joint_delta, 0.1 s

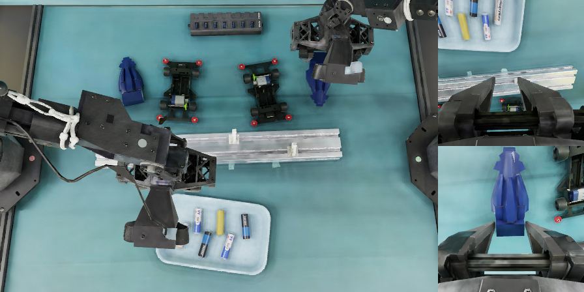R joints -39 9 29 0 52 -126, 220 -202 56, 1 0 -100, 6 100 0, 48. L joints -8 9 13 0 68 85, -51 90 123, 0 2 -100, 5 100 2, 35. Camera -180 9 792, 27 0 -96, 0 -100 0

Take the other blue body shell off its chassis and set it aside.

R494512502497490502480 L428575398499518463499
